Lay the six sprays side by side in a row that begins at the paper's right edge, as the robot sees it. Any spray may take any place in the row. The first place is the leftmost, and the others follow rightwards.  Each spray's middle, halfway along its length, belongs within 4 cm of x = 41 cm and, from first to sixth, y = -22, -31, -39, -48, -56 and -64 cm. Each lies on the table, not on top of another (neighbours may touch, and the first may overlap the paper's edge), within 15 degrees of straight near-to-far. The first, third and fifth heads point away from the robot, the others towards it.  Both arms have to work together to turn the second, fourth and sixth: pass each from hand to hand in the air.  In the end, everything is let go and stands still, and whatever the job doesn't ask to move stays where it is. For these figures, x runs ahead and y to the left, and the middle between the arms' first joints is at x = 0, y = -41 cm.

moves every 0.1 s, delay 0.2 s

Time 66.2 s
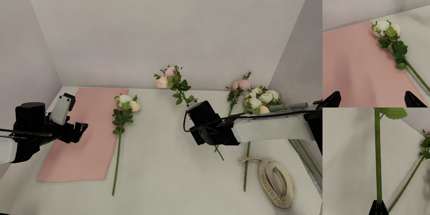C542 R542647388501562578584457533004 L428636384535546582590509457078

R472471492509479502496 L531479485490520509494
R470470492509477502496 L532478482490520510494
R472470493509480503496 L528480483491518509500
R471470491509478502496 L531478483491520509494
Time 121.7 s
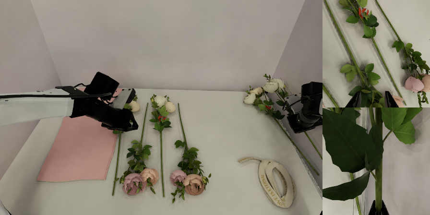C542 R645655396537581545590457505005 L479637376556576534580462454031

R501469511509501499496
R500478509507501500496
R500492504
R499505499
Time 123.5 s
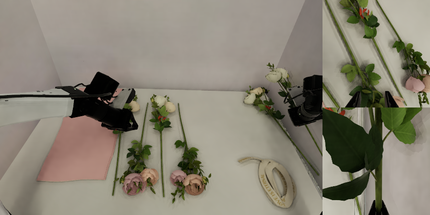C542 R638648399536578551590457501005 L478637376555576535580463454031

R467493487499508496496
R464491485499508496496
R461489485499508496496
R463488484499508496496
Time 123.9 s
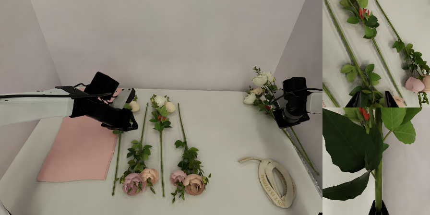C542 R625650397537579549590457502005 L478637376555576535580463454031

R465486485500509496496
R466483487501509495496
R465481491502509495496
R465481493502509495496
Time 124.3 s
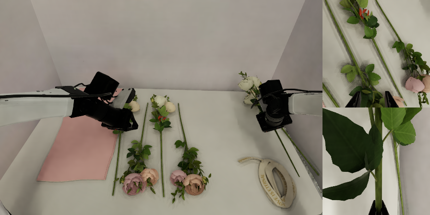C542 R610651393538581545590456502005 L478637376555576535580463454031

R465486493501510495496
R466491491499510494496
R467494489498509494496
R467492488498509494496
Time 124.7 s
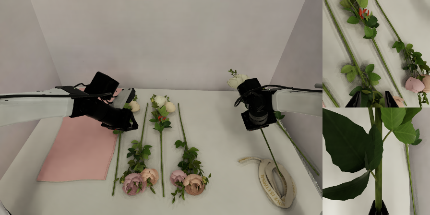C542 R595648392540580545590456499005 L478637376555576535580463454031

R467490488499509494496
R467489489499509493496
R467490488499508493496
R468491487499508493496
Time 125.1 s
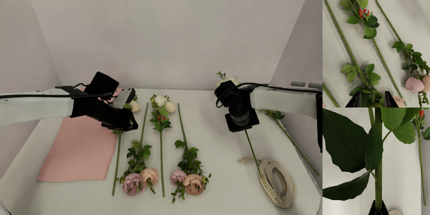C542 R580649390542581541590456497005 L478637376555576535580463454031

R469491487499507492496
R468490487499507492496
R468489488499507492496
R469493487499506492496
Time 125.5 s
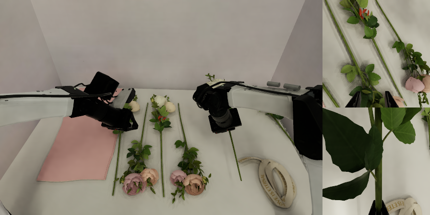C542 R565649388543582538590456494005 L478637376555576535580463454031

R471496486498506492496
R480498487498505492496
R488510489498505492496
R495518490499504492496
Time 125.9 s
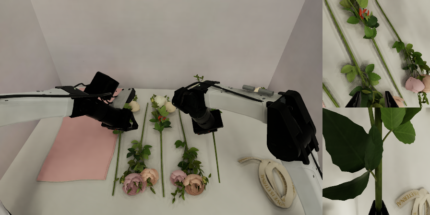C542 R550651386545582536589455492005 L478637376555576535580463454031

R500519492499503493496
R501519495500502494496
R501516498501501495496
R502515499501501496496
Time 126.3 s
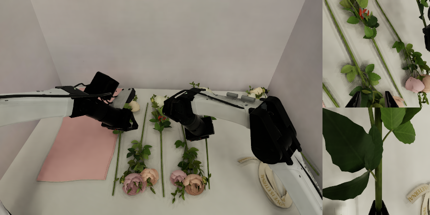C542 R548658383548581533587452490005 L478637376555576535580463454031

R504517498501500495496
R505516497500500495496
R505510497500500495496
R504507498500499495496
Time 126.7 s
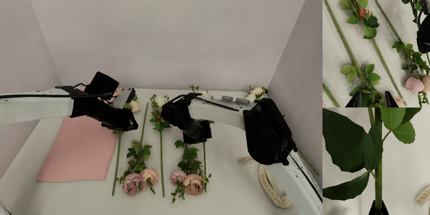C542 R547663383548581533587453489005 L478636376555576535580463454031

R505506498500499495496
R505508497500499495496
R506510497500499494496
R506510497500499494496
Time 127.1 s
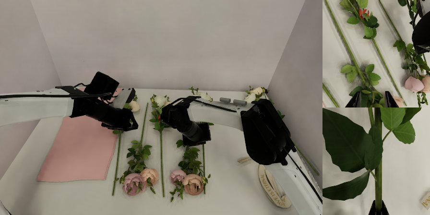C542 R547665384548581533588453488005 L478636376555576535580463454031

R506507497500499494496
R506504497500499494496
R506501497500500494496
R507499497500500494496
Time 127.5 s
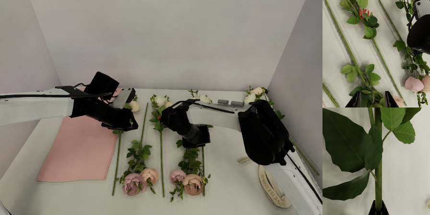C542 R546668384548581533588453489005 L478636376555576535580463454031

R507499497500500494496
R507498497500499494496
R507497497500499495496
R507497498500499495496
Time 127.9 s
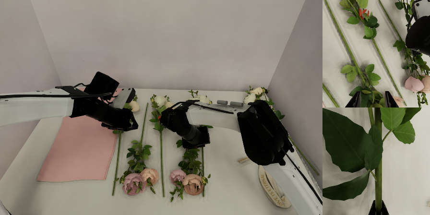C542 R546669383548581533588453488005 L478636376555576535580463454031

R507497498500499495496
R506498499500500497496
R504499499
hold
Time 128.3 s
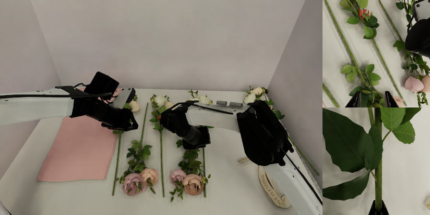C542 R548668383551579534586450489005 L478636376555576535580463454031

hold
hold
hold
hold
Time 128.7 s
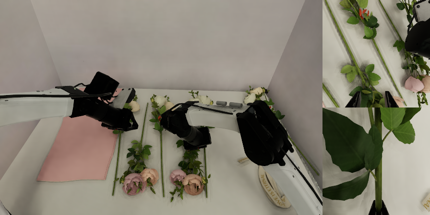C542 R548668382552579533585449489005 L478636376555576535580463454031

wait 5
R499499501500500500516
R499499501500500500516
R499499501500500500514
hold
hold
hold
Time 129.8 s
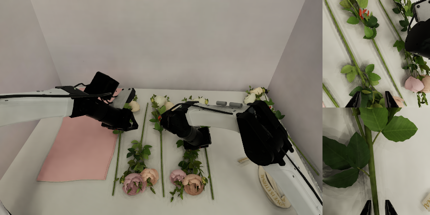C542 R548668382552579533585449489019 L478636376555576535580463454031

R498491502501500502500
R496483504503500503500
R495473505505500505507
R493462507507500507507
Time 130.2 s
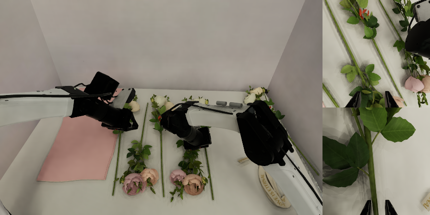C542 R548668382552579533585449489019 L478637376555576535580463454031

R496450506507500508506
R498438505508499509500
R512439507506498509500
R524446508503497509500
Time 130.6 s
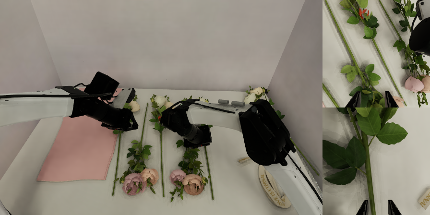C542 R548662383550579535586451488027 L478637376555576535580463454031

R537465510499495507500
R545483514496495507500
R542495516495493508500
R536499516495491510500
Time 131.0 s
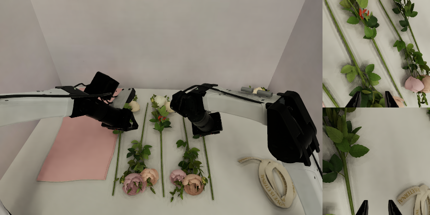C542 R558649385546580537588455486027 L478637376555576535580463454031

R532496516496490511500
R530493518498489512500
R517491516500490511500
R518492516500490511500
